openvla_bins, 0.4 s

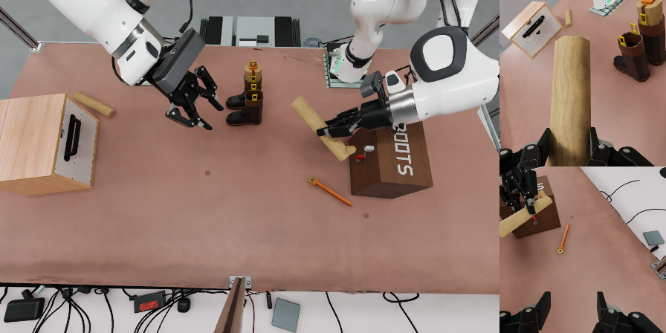R -89 -120 535, 57 49 65, -43 86 -27, 57. L 219 -112 654, -74 15 66, 50 -54 68, 46. Camera 936, 0 -32 -95

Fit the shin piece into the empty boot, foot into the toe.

147 122 128 155 152 148 163 108 145 114 134 107 120 14
